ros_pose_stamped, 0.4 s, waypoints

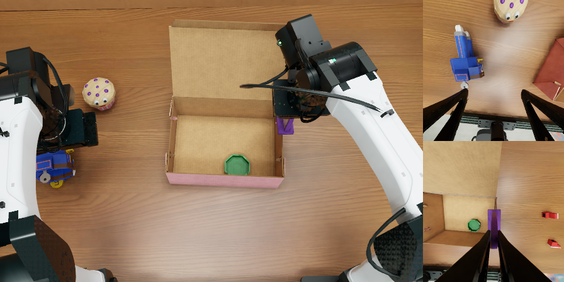R 351 -130 205, 23 1 -97, 0 -100 -1, 9. L 303 314 163, 7 -1 -100, 14 -99 2, 84. Camera 23 42 902, 35 -1 -94, -3 -100 0
right_pose: {position: {x: 0.3506, y: -0.1295, z: 0.2050}, orientation: {x: -0.993, y: 0.000, z: -0.118, w: 0.007}}
right_gripper: {position: 0.0092}
left_pose: {position: {x: 0.3035, y: 0.3136, z: 0.1632}, orientation: {x: 0.997, y: 0.072, z: 0.032, w: 0.006}}
left_gripper: {position: 0.0836}

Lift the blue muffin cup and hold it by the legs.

right_pose: {position: {x: 0.3302, y: -0.0891, z: 0.1955}, orientation: {x: -0.991, y: 0.036, z: -0.127, w: -0.006}}
right_gripper: {position: 0.0000}
left_pose: {position: {x: 0.3071, y: 0.3629, z: 0.1514}, orientation: {x: 0.994, y: 0.083, z: 0.066, w: -0.005}}
left_gripper: {position: 0.0846}
